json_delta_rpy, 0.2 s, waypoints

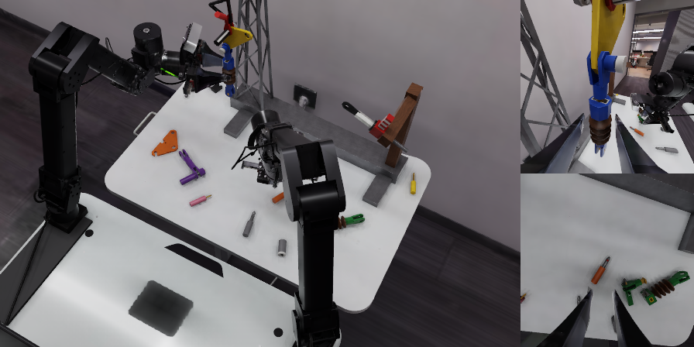R 310 -78 86, 29 -2 -96, 21 -97 8, 27. L 418 132 255, 35 -94 -1, -94 -35 4, 44. Camera -399 -397 1233, 51 27 -82, 48 -88 0

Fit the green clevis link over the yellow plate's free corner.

{"right": {"position": {"x": 0.3, "y": -0.7, "z": 4.0}, "rotation": {"roll": -0.1, "pitch": 1.1, "yaw": 12.0}, "grip": 0.32}, "left": {"rotation": {"roll": 0.0, "pitch": 0.1, "yaw": 0.1}, "grip": 0.52}}
